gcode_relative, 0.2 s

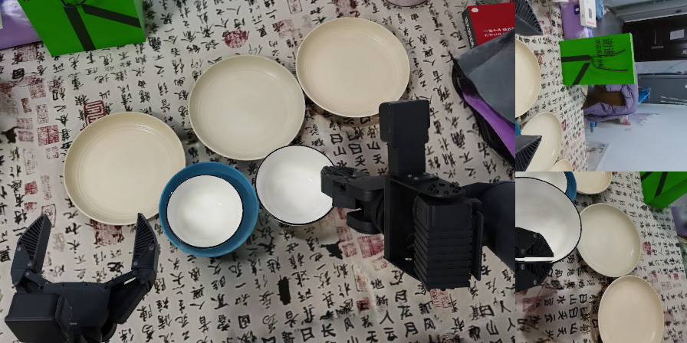R 393 -82 144, 57 23 -79, 6 -97 -24, 5. L 376 225 226, 96 -15 -25, -15 -99 -1, 108. Camera 157 66 872, 33 -6 -94, -16 -99 0

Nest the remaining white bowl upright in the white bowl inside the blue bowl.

T1 G91 G1 X4.3 Y28.6 Z0.4 A0.2 B-0.1 C2.9 S0.0
